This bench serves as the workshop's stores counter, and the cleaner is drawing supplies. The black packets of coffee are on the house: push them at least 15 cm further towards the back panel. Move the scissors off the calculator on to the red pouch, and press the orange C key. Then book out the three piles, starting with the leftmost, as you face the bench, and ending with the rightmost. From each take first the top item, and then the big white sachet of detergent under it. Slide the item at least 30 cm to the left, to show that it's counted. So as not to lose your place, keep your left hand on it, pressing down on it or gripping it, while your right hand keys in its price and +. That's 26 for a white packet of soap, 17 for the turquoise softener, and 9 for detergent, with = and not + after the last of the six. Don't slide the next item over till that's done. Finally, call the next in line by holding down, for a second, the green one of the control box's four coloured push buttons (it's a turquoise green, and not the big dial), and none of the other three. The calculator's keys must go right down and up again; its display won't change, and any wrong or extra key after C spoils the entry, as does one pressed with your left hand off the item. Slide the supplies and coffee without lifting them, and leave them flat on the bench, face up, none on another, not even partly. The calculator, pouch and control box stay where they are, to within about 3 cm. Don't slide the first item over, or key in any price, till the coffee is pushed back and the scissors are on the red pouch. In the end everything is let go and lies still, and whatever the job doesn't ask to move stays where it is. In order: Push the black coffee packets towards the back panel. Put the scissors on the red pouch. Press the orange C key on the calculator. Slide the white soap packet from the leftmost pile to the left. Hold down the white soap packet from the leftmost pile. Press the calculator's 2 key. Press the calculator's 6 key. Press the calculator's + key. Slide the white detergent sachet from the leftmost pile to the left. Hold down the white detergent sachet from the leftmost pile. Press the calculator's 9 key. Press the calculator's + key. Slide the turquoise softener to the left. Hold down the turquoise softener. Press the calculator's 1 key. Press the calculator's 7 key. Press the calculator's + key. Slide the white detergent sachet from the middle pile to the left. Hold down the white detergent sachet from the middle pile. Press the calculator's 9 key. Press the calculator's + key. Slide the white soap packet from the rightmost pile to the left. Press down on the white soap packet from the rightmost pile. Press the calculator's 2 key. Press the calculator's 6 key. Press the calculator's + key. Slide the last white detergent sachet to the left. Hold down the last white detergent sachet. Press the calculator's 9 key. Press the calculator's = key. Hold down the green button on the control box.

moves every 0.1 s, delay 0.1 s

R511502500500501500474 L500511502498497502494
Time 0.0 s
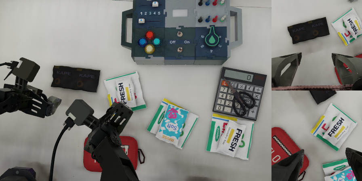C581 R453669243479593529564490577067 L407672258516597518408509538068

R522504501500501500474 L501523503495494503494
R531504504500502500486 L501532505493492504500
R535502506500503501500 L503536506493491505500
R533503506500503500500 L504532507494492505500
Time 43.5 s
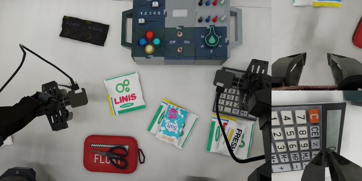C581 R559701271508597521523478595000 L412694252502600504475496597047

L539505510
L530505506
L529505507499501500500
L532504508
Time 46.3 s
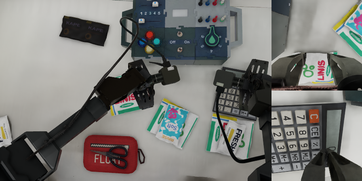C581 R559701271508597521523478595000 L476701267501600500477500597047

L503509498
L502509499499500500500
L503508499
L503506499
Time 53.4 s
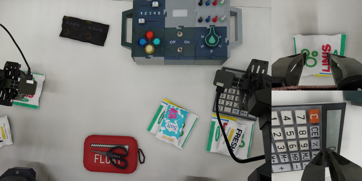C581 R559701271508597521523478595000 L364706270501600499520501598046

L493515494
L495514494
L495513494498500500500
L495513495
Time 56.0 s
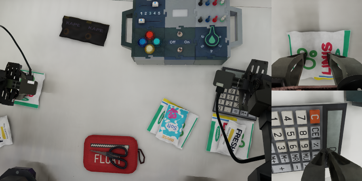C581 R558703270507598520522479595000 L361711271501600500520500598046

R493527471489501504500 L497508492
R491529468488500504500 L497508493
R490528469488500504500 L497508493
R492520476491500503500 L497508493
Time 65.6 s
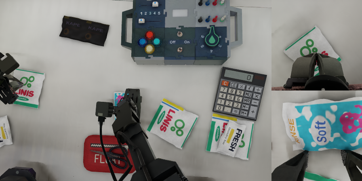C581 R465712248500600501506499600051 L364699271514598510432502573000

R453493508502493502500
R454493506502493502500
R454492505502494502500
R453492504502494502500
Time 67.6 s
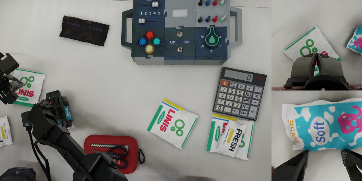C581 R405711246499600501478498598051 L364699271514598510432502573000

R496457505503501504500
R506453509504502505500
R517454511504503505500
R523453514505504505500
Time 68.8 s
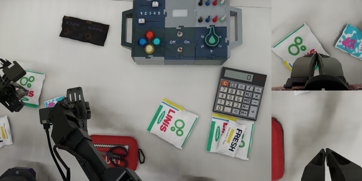C581 R430697249501600506486495599000 L370700263512599507431503572000

R528485516504504503500 L520502483498502502500
R531486515504503503500 L524503479497501502500
R536487516505503503500 L529503477498502502500
R528486515505503503500 L523502483
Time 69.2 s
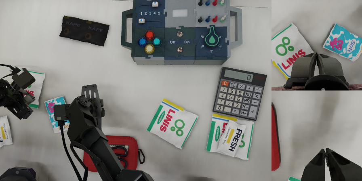C581 R440697251501600507490493599000 L375700258510599506431503572000

R528487515505503503500 L521503481498501502500
R532487514504503502500 L523504478497500502500
R537488515505504502500 L528503476497502503500
R529488515504504502500 L522503482498503502500
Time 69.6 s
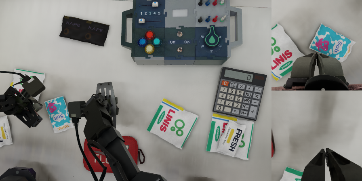C581 R453697253501600510494490599000 L384700250507600504430502572000

R529489514504503502500 L519508484498502502500
R532490514504503502500 L518514483497500502500
R537489515505503502500 L521518481497501503500
R531490513504503502500 L517517484497502502500
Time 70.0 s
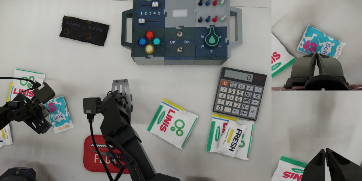C581 R464697256502599511497489599000 L391701245505600503430501572000

R530490514505503502500 L510518489497502502500
R533491513505503502500 L505519492497501501500
R539491514505504501500 L504521493
R531491513504504501500 L504517494
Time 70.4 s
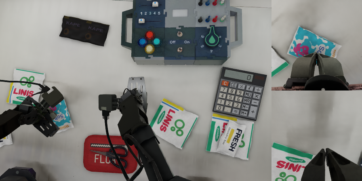C581 R476697258502599514501486599000 L394706243504600502431501572000

R530491513504503501500 L503514496499501501500
R533491513504503501500 L503512497500501501500
R539491515505504501500 L503511499501501500500
R532492512504504501500 L503511497
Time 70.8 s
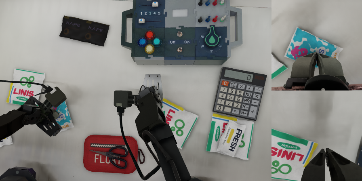C581 R486697260503599515503485599000 L395708243504600503431500572000

R532492511504503501500 L502509496
R534491513505503501500 L501508494498502501500
R540491514505504501500 L500508493497502501500
R532492512504504501500 L501508494497502501500
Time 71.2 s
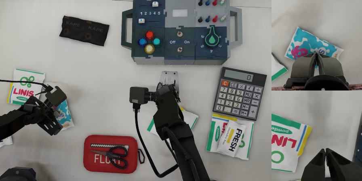C581 R499697263504598517507482598000 L395709245504600505430499572000

R531492511504504501500 L501507494497502501500
R535492512504503500500 L501507493497501501500
R541491514505504500500 L501507494
R533492511505504500500 L501507493497502501500
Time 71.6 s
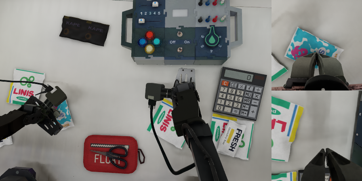C581 R511697265504598519511481598000 L395709245504600505431499572000

R532493513505504501500 L500506493
R533494514504503501500 L501507493497501501500
R541495517504505500500 L501507493497501501500
R535495516504505500500 L501507494498502501500
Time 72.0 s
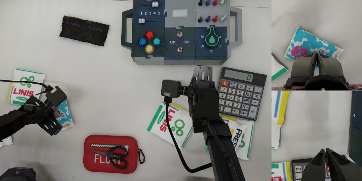C581 R523697267505598521514478597000 L395709245504600505431499572000

R533499512504504500500 L500507493497501501500
R531500510504503500500 L501507493497501501500
R531500509504504500500 L501507493
R529499508503504500500 L501507493
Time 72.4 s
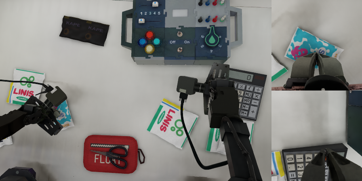C581 R532697269506597523517476596000 L395709245504600505431499572000

R518498507503503500500 L501507493497501501500
R511500503 L501506493497501500500
R508502501502501500500 L501506493
R507504498 L500507493497501501500
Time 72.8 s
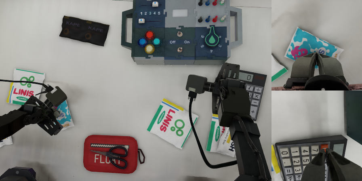C581 R539699270506597525520474595000 L395709245504600505431499572000

R507505495500501500500 L500507492497501501500
R507504496 L500507493497501501500
R507504495499501500500 L500507493497501501500
R507504496 L500507493497501501500
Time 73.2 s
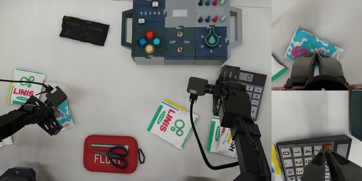C581 R540701268506597524520475595000 L395709245504600505431499572000

R506504495 L500507493497501501500
R506502497 L500507493497501501500
R505500499 L500507493497501501500
R504498500 L500507493497501501500
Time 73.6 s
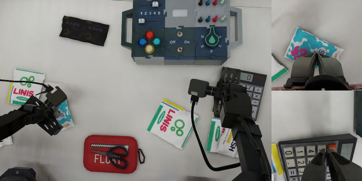C581 R541703267506597523520476595000 L395709245504600505431499572000

R504498500 L500507493497501501500
R504498500 L500507493497501501500
R504498500 L500507493497501501500
R503498500 L500507493
R502497501 L500507493497501501500
R501497501 L500507494
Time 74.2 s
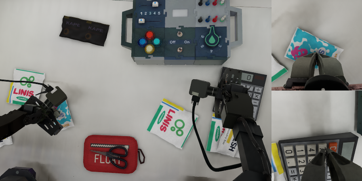C581 R541703266506597523521476595000 L395709245504600505431499573000

R501498501 L500507493
R500498502 L500507493
R500498502 L500507493
R500498501 L500507493
R501498501 L500507494
R500498501 L501507494
L500507493
L500506493
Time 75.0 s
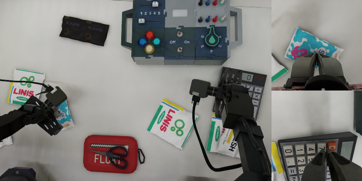C581 R542702266506597524521476595000 L395709245504600505431499573000

L500506493
L500507493
R500509488496501501500 L500507493
R500518475491501502500 L500507493
R500525467488501503500 L500507492497501501500
R497530463486501503500 L500507493
R493532462485501503500 L500507493
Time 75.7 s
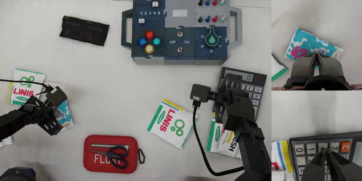C581 R542707260505599516522483596000 L395709245504600505431499573000

R491529465486500503500 L500507493
R494520476490500502500 L500507494
R495516480492501502500 L500507493
R498507492497500501500 L500507493
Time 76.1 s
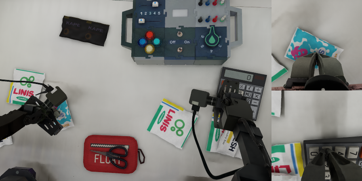C581 R541710255503599510523490597000 L395709245504600505431499573000

R501497505502500500500 L500507493
R502492513505500499500 L500507493
R505484522509499498500 L500507493
R507477531512499497500 L500507493
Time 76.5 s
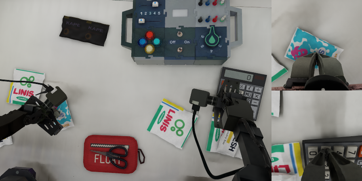C581 R541709256503599512523488597000 L395709245504600505431499573000

R508476532512499497500 L500507493
R505483533507499498500 L500507493
R503490534 L500507493
R500495531 L500507493
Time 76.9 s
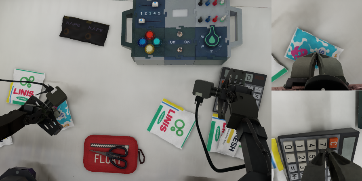C581 R544702267507597523522476595000 L395709245504600505431499573000

R498500526498500500500 L500507493
R496512505493500501500 L500507493
R495523485490500503500 L500507493
R496526477489500503500 L500507493
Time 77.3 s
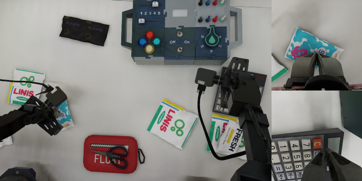C581 R546701273507597522522477595000 L395709245504600505431499573000

R494529473488500503500 L500507493
R493532468487501503500 L500507493
R492531469488500503500 L500507493
R494521478491500502500 L500507493
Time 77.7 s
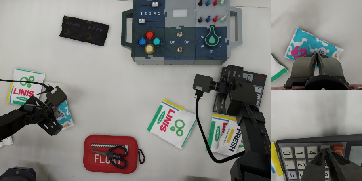C581 R544709266503599510523489597000 L395709245504600505431499573000

R495518481492500502500 L500507493
R498508492497500501500 L500507493
R500498503501500500500 L500507494
R503492510504499499500 L500507493
R505483520508499498500 L500507493
R507474530512499497500 L500507493
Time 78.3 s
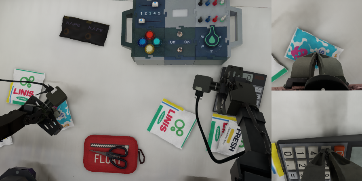C581 R544708267503599511523488597000 L395709245504600505431499573000

R508475529511500497500 L500507493
R518485510507500498500 L500507493
R527493493503500498500 L500507493
R535498481 L500507494
